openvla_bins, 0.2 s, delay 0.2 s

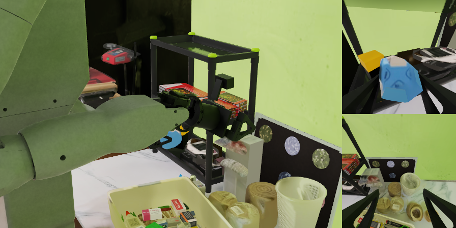R 165 22 1069, 78 15 61, 55 30 -78, 89. L -16 85 1661, 97 6 24, 21 32 -93, 72. Camera 743, 0 -94 -34

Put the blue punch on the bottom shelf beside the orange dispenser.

128 128 128 128 128 128 253 138 133 132 127 129 130 171
